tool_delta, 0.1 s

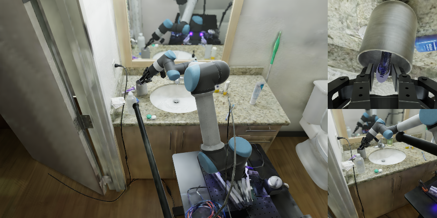R -150 886 1246, -70 72 3, 16 20 -97, 26. Camera 1015, 0 69 73, 100 -1 0

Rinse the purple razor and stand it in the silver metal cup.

R498499498500500500504
